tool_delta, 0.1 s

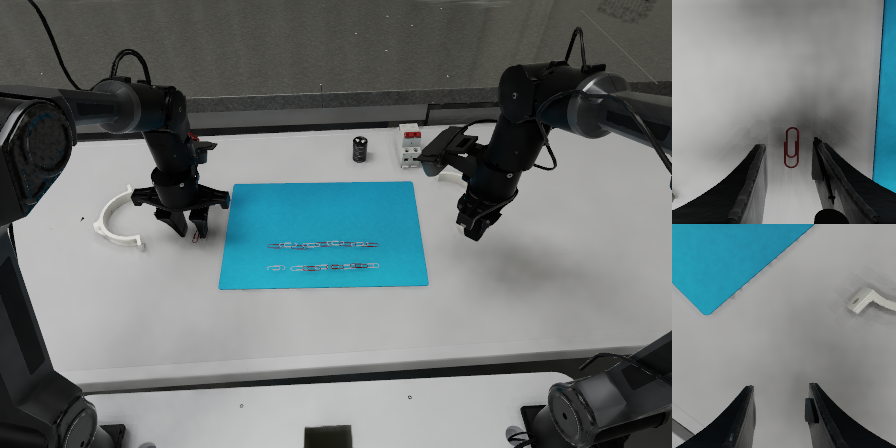R 200 497 417, 0 100 -3, 63 2 78, 26. L -236 574 476, 1 100 -1, 100 -1 -5, 27. Camera 596, 0 76 64, 100 0 0

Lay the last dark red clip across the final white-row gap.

R500500500500500500501 L498500505500500500501
